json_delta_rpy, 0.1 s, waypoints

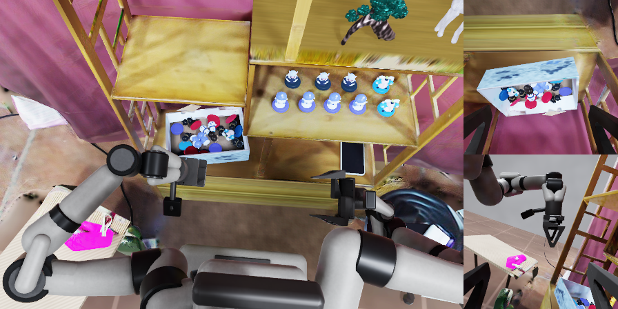R 246 -159 295, -10 96 26, 95 1 32, 89. L 302 181 252, 28 -3 -96, 3 100 -2, 89. Camera -28 40 1135, 41 1 -91, 6 -100 1

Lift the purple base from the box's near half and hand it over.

{"right": {"position": {"x": -5.8, "y": -5.3, "z": -5.3}, "rotation": {"roll": 0.6, "pitch": 4.9, "yaw": -2.4}}}
